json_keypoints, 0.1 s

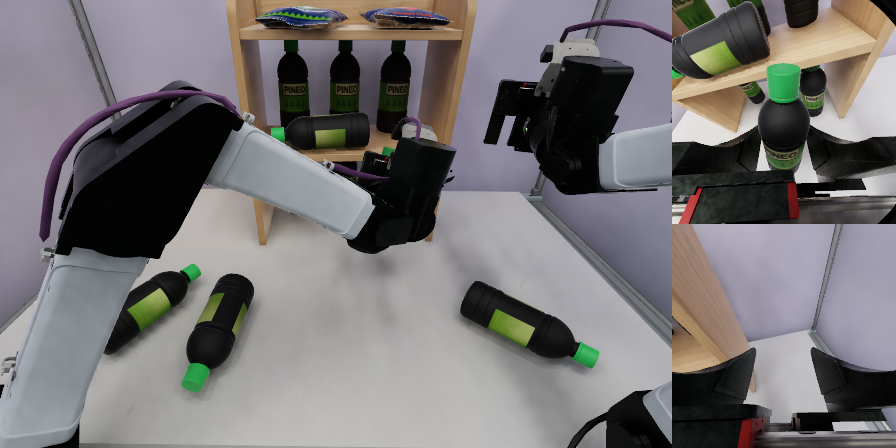R 456 -322 287, 97 -25 5, -25 -97 -2, 87. L 414 -69 171, 99 8 -12, 5 -97 -24, 65. Camera -137 7 459, 84 0 -54, 0 -100 1
{"right": {"points": [339.6, -291.5, 280.7, 469.0, -270.2, 288.0, 442.1, -373.5, 285.6]}, "left": {"points": [295.4, -78.4, 185.0, 416.3, -109.7, 160.3, 411.9, -27.4, 181.0]}}

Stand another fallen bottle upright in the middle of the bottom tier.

{"right": {"points": [339.6, -291.4, 280.6, 469.1, -269.9, 288.0, 442.0, -373.8, 285.5]}, "left": {"points": [303.0, -84.5, 192.8, 424.2, -72.9, 201.5, 412.0, -30.4, 202.4]}}
